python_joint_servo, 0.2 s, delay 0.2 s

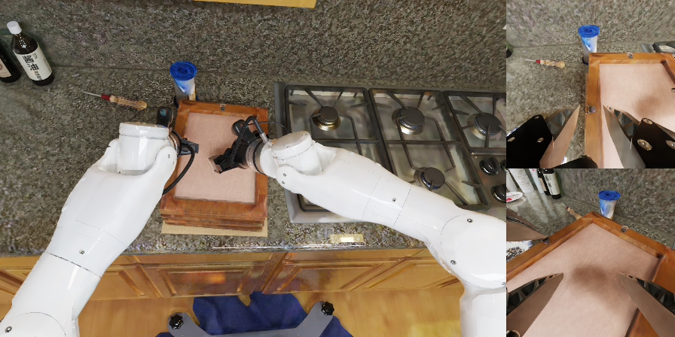R joints 20 -85 -26 -65 134 31 -22, 641 141 139, 59 40 -71, 56 -83 0, 85. L joints -25 -37 22 -80 -124 50 26, 655 277 152, 63 -8 -77, -14 -99 -2, 38. Camera 151 199 878, 50 -14 -86, -10 -99 11
right.servo_j([0.356, -1.487, -0.448, -1.143, 2.341, 0.536, -0.378])
right.gripper.move(0.085)
left.servo_j([-0.439, -0.651, 0.377, -1.398, -2.162, 0.879, 0.462])
left.gripper.move(0.038)

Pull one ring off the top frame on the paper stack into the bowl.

right.servo_j([0.339, -1.492, -0.456, -1.146, 2.335, 0.515, -0.383])
left.servo_j([-0.477, -0.660, 0.437, -1.399, -2.172, 0.862, 0.446])
